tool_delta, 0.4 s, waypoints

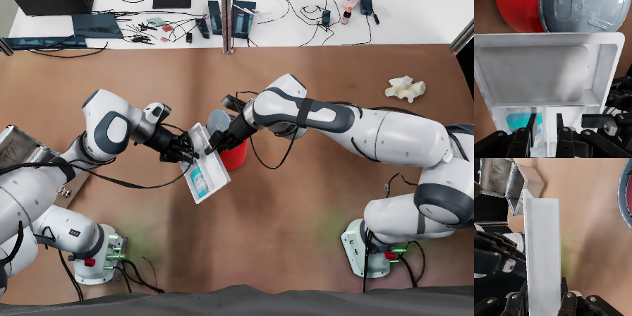R -71 905 414, -71 62 -33, 57 78 26, 36. L -136 914 396, 68 71 -16, 72 -61 33, 26. Camera 1245, 1 92 40, 100 -1 0

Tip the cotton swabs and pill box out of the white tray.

R453567446493490484464 L500500500500500500499
